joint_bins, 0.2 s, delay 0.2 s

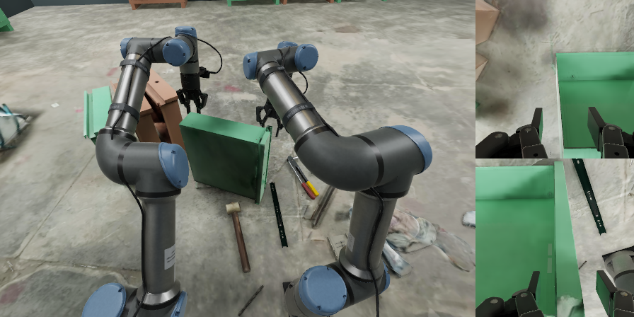R joints -76 -110 -61 -123 108 35, 517 -226 356, -47 21 -86, -43 -90 2, 55. L joints -98 -132 -25 -122 92 17, 676 84 362, -16 6 -99, -43 -90 2, 45. Camera -121 -63 912, 68 -4 -74, -7 -100 -1

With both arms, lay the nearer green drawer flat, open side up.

128 129 127 128 128 128 161 128 129 127 129 128 128 132
